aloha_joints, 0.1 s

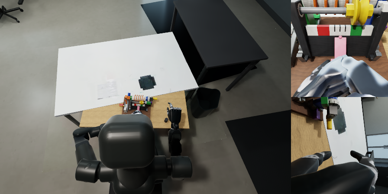R joints 3 -8 0 -30 -71 4 0, 408 -232 165, 84 33 -44, 49 -10 86, 34, tips -22 104 165, -24 158 181, -27 98 112, -46 102 113, -63 103 107. L joints -42 34 -73 -10 117 2 -3, 420 -9 40, 72 -11 -69, -12 -99 3, 29, tips 47 108 158, 49 162 162, 42 111 103, 62 113 95, 77 117 89. Camera -27 -37 1125, 47 -3 -88, -4 -100 2
[-0.738, 0.587, -1.280, -0.180, 2.049, 0.031, -0.059, 0.40, 0.047, 0.108, 0.158, 0.049, 0.162, 0.162, 0.042, 0.111, 0.103, 0.062, 0.113, 0.095, 0.077, 0.117, 0.089, 0.058, -0.134, -0.007, -0.523, -1.233, 0.077, 0.004, 0.49, -0.022, 0.104, 0.165, -0.024, 0.158, 0.181, -0.027, 0.098, 0.112, -0.046, 0.102, 0.113, -0.063, 0.103, 0.107]

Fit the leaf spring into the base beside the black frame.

[-0.724, 0.582, -1.287, -0.164, 2.061, 0.044, -0.053, 0.00, 0.047, 0.108, 0.159, 0.049, 0.161, 0.162, 0.042, 0.111, 0.102, 0.062, 0.113, 0.095, 0.077, 0.117, 0.089, 0.058, -0.134, -0.007, -0.523, -1.233, 0.077, 0.004, 0.55, -0.023, 0.104, 0.165, -0.024, 0.157, 0.181, -0.027, 0.098, 0.112, -0.046, 0.102, 0.113, -0.063, 0.103, 0.107]
